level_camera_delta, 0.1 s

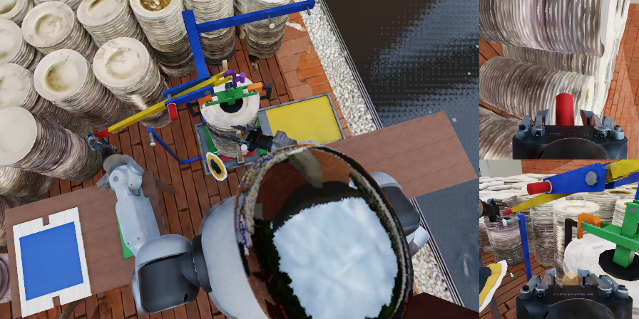R -31 907 321, -80 42 43, 47 0 88, 34. L -563 979 330, -64 39 66, -42 -90 13, 50. Camera 1474, 0 97 23, 100 0 0

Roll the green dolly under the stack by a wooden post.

R496503497499500500498 L500500500500500500501
